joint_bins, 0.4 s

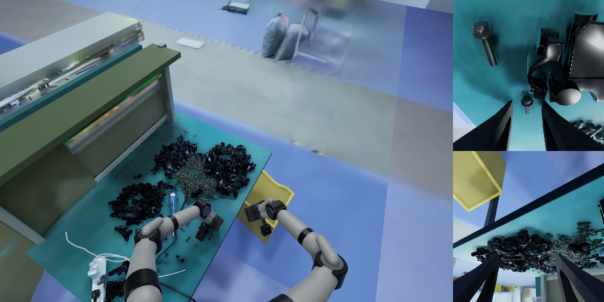R joints -67 44 -74 -88 -96 -39 -7, 518 -137 148, 43 26 -87, -50 87 1, 58. L joints -54 16 -69 -65 -99 -52 -18, 493 42 13, 21 -12 -97, 49 87 0, 29. Camera -50 -31 1209, 66 4 -75, 9 -100 3

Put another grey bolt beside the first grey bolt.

128 128 128 128 128 128 128 168 128 128 127 127 128 131 127 0
